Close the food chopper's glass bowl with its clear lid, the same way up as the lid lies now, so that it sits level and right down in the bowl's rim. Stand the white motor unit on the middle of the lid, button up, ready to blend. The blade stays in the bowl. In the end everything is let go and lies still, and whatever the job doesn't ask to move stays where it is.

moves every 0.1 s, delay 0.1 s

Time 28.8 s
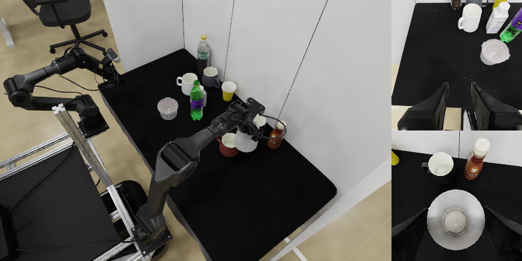C553 R546705401535587535572500430084 L410701470546582535560501420036

R469480509503492496490
R467478510504492495490
R461478510504491495490
R469479510505493495490
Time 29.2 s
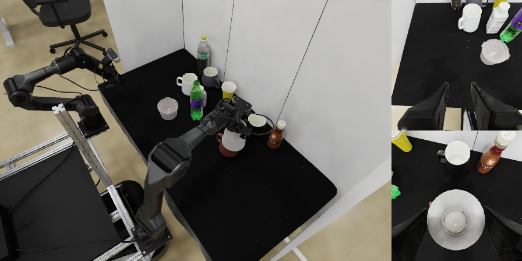C553 R532705403529588537579500438084 L410701470546582535560501420036

R470479511505493496490
R468479511505493495490
R463479512505492496490
R470480510505493496490
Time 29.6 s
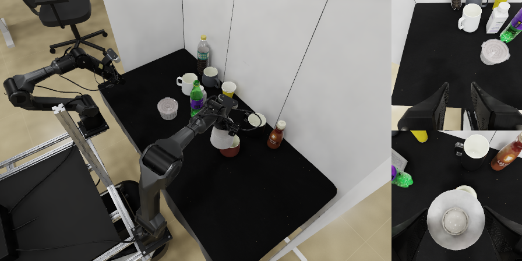C553 R522704405526589538583500444084 L410701470546582535560501420036

R471481512505493496490
R468482513504492496490
R463483514504491497490
R470483512504493497490
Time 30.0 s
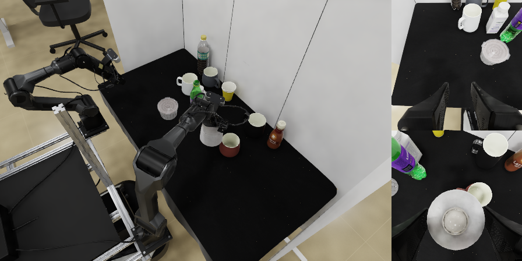C553 R511704409522589540588499452084 L410701470546582535560501420036

R471484514504493497490
R469485518504492497490
R466486521504491497490
R473486518504493498490
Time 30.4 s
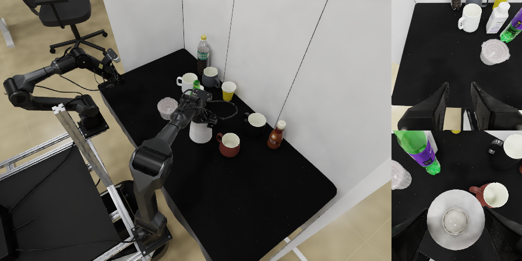C553 R499704413518590541592499461084 L410701470546582535560501420036

R475487523504494498490
R474488527504494498490
R472488532504493498490
R476487526505494498490
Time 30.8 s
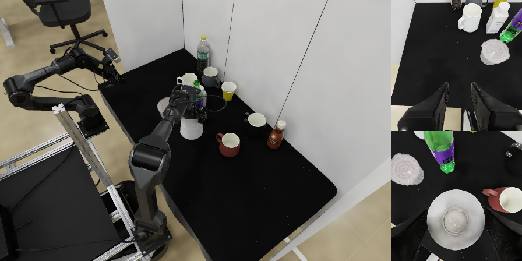C553 R490705419514590540595499469084 L410701470546582535560501420036

R478488528505494498490
R478489532505494498490
R476489538505493498490
R480488531505494499490
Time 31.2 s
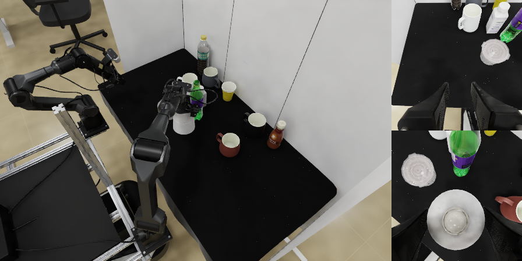C553 R481707428510591540597500476084 L410701470546582535560501420036

R481488531504494499490
R481488534504494499490
R479488538505493499490
R480488532505493499490
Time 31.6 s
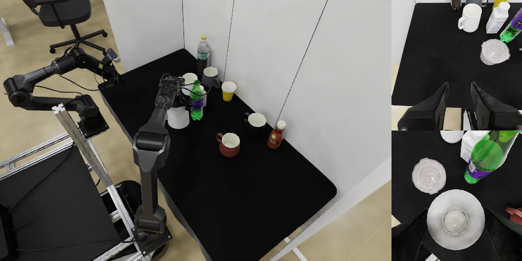C553 R475709437508592539598499482084 L410701470546582535560501420036

R482487527505494500490
R485485524505495500490
R487484523505495500490
R489483520505496499490
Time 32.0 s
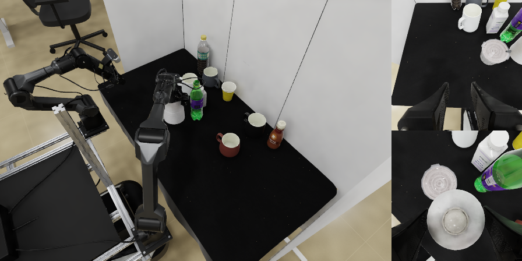C553 R469712446504592539599500489084 L410701470546582535560501420036

R490483517505496499490
R492482514505497499490
R493482513506497499490
R493481512506498500490
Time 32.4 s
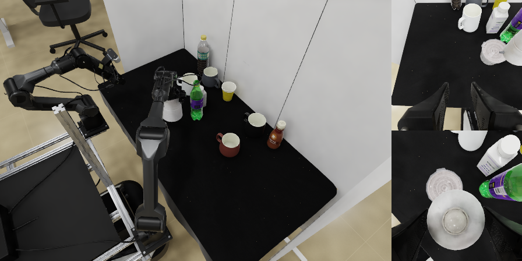C553 R467713450503593538600500492084 L410701470546582535560501420036

R493481512506498500490
R493481512506498500490
R494481510506498500490
R496481508505498499490
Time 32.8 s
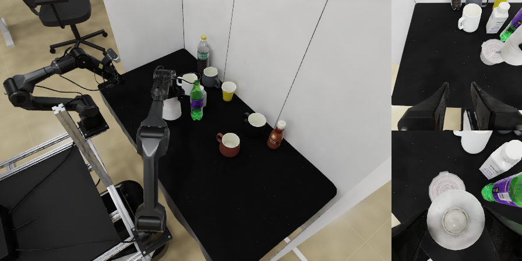C553 R465713452502592538600500493084 L410701470546582535560501420036

R497481506505499499490
R497481505506499499490
R498481504506499499490
R498481504506499500490
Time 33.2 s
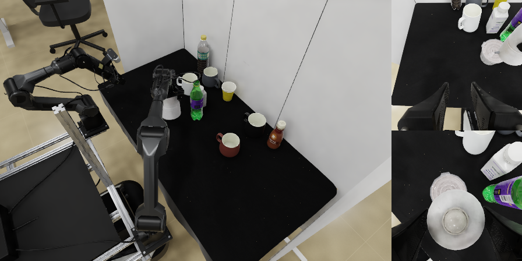C553 R465713453502593538600500494084 L410701470546582535560501420036

R499482504506499500490
R500484504505500500490
R500488503504500500490
R500494502
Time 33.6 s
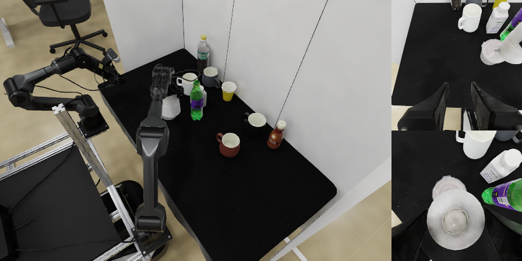C553 R464709454502591541600500495084 L410701470546582535560501420036

R500498501
hold
hold
hold
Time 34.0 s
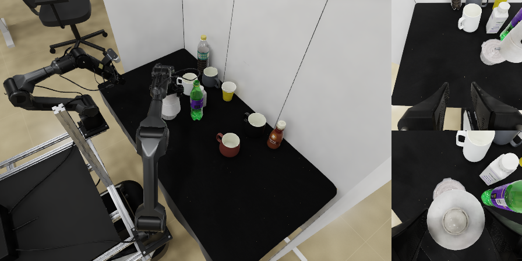C553 R464708454502590543600500495084 L410701470546582535560501420036

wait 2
R495502508503499499490
R490503517506498499490
R491502516506498499490
R490505518506498499490
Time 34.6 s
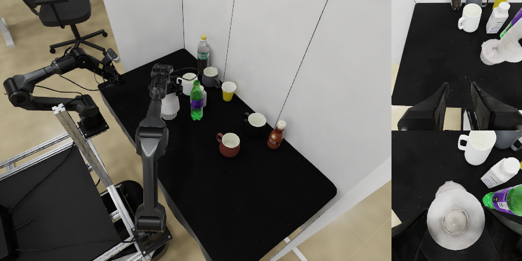C553 R463708456502589546600500496084 L410701470546582535560501420036

R492506517506499499490
R493505518507499499490
R496507515504499499490
R498509510
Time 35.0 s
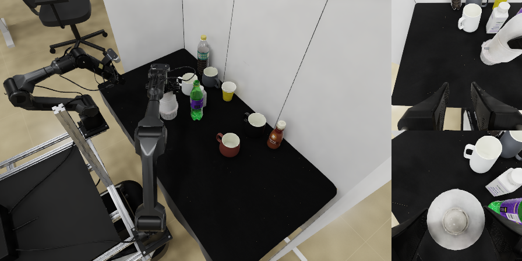C553 R459709461501586552600500498084 L410701470546582535560501420036

R501511506
R502510505
R502509505500501499490
R502507504
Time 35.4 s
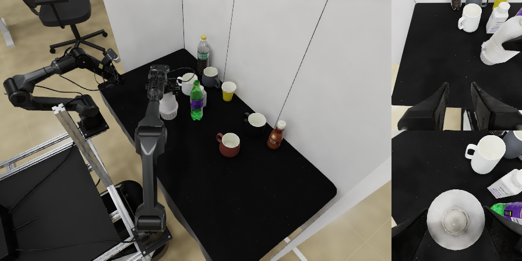C553 R459712462500586552600500499084 L410701470546582535560501420036

R502508503
R501508503499500499490
R501507503
R501506503
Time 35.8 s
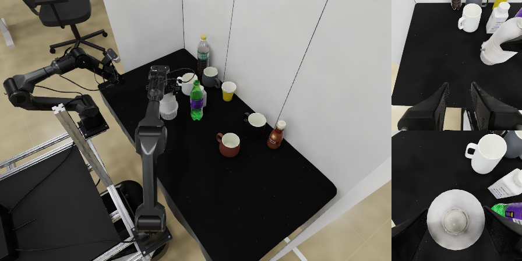C553 R459714463501586551600500499084 L410701470546582535560501420036

R502504502
R502503502
R502503501
R502503501
R502503501
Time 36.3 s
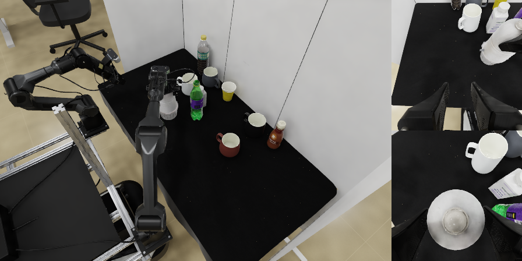C553 R459714463501586551600500499084 L410701470546582535560501420036

R501502501
R501502500
R501502499
R501502499
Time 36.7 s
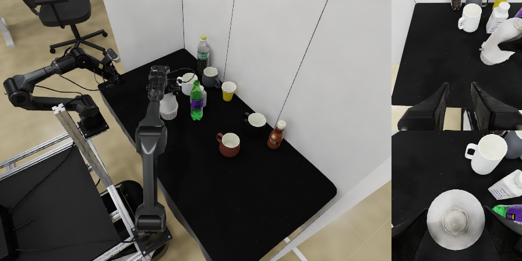C553 R459714464501586552600500499084 L410701470546582535560501420036

R501502499
R501502499
R500502499
R501502499499501500518
R500502499499501500518
R500502499499500500515
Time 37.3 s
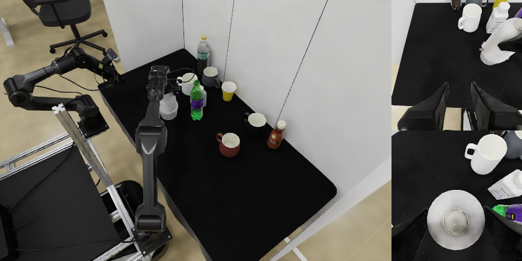C553 R460713464502585553600499498099 L410701470546582535560501420036

R499507497
R499509497
R499508497
R499508497
R499499491
R499490485
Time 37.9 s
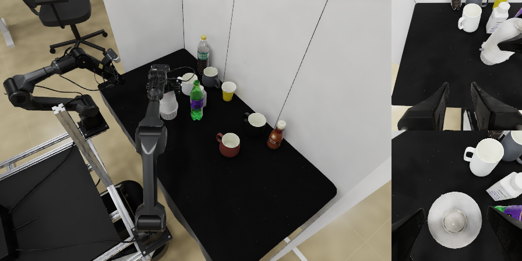C553 R460713464502585552600499498100 L410701470546582535560501420036

R500474475
R500460468
R499453461
R499452456
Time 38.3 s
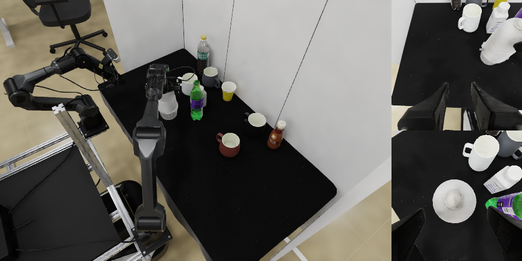C553 R460703454502586551600499498100 L410701470546582535560501420036

R499469469
R498485484
R498498495
R498503498
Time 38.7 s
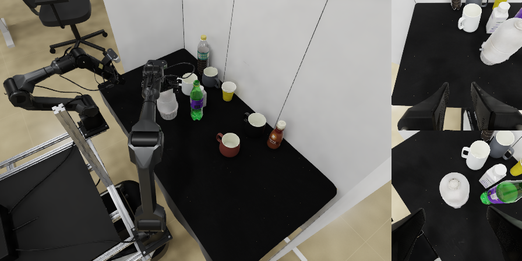C553 R460694447502585552600499498100 L410701470546582535560501420036

R498502498
R498501499
hold
hold
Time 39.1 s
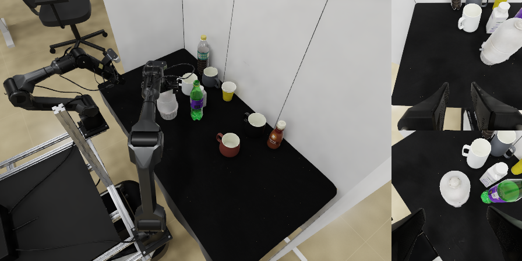C553 R459695447502586551600499498100 L410701470546582535560501420036

hold
hold
hold
hold
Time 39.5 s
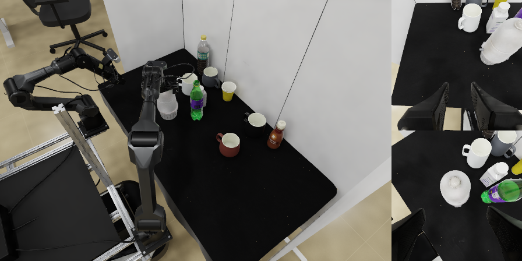C553 R459695447502586551600499499100 L410701470546582535560501420036

hold
hold
hold
hold
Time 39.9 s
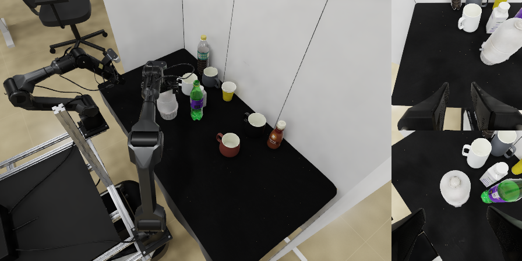C553 R459695447502586551600499498100 L410701470546582535560501420036

hold
hold
hold
hold
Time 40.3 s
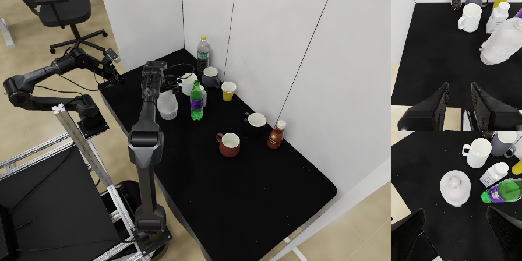C553 R459695447502586551600499498100 L410701470546582535560501420036

done
